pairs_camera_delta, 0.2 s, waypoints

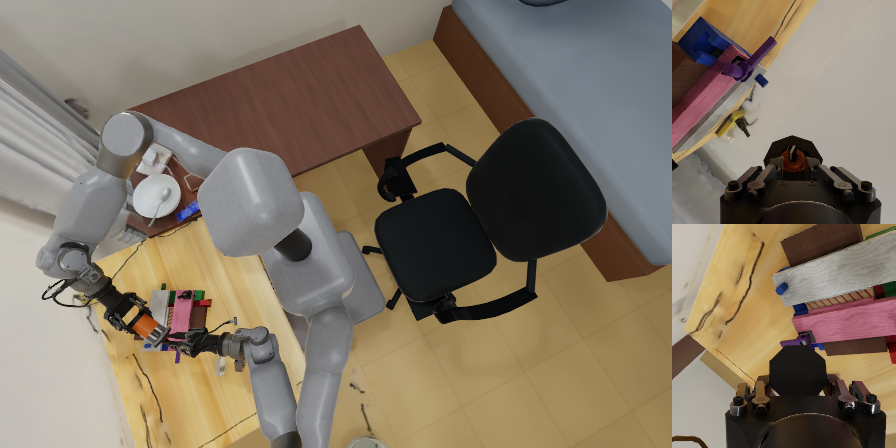R -566 305 968, 35 75 57, 38 -67 64, 52. L -510 348 983, -99 -4 11, -11 47 -88, 22. Camera 1188, 0 -31 -95

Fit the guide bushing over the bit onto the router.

R: position x=+0 y=+0 z=+0 rotation rx=+0.0 ry=+0.1 rz=-0.1 grip=-41 | L: position x=+0 y=+1 z=+0 rotation rx=-0.1 ry=-0.2 rz=+0.0 grip=+14
